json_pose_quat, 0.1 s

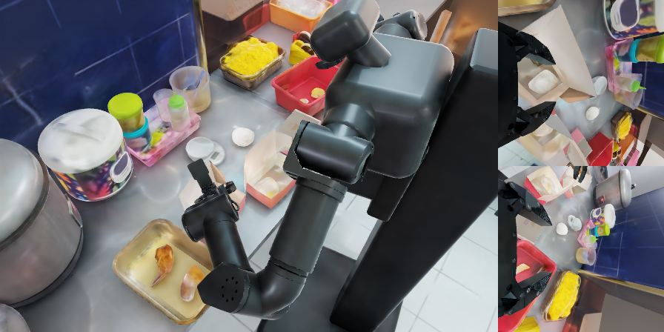R 273 -442 302, 77 32 -56, 39 -92 2, 103. L 357 133 112, 40 -54 -74, -59 -77 25, 87. Camera -77 706 1132, 30 -55 -78, -88 -47 0
{"right": {"position": [0.273, -0.442, 0.302], "rotation": [0.088, -0.863, -0.181, -0.463], "gripper": 0.103}, "left": {"position": [0.357, 0.133, 0.112], "rotation": [0.220, 0.896, -0.258, 0.287], "gripper": 0.087}}

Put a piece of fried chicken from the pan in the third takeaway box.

{"left": {"position": [0.335, 0.164, 0.148], "rotation": [0.213, 0.897, -0.262, 0.286], "gripper": 0.086}}
